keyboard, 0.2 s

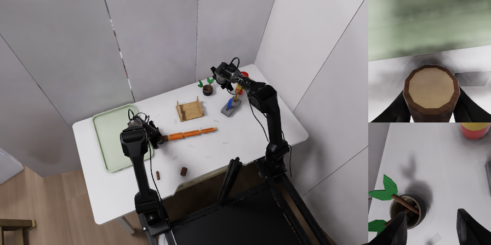R 202 1139 974, 11 89 44, 63 28 -72, 41. L -133 1274 689, 45 89 9, -22 1 98, 34. Camera 1292, 0 85 53, 100 1 0

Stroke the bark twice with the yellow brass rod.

R> d13 r6 s4 k3 e4 j6 L> x11
